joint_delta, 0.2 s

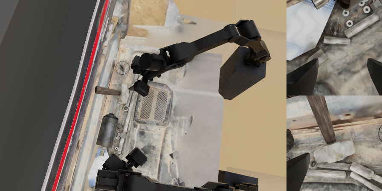R joints 27 127 104 -24 5 30, 533 -44 149, 65 25 -72, 3 -95 -30, 84. L joints 5 129 114 -59 14 35, 502 302 123, 28 -23 -93, -54 -84 4, 57. Camera 426 260 1036, 6 -27 -96, -98 -21 0

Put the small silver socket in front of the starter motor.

R497453490444506433501 L509414414549499453501
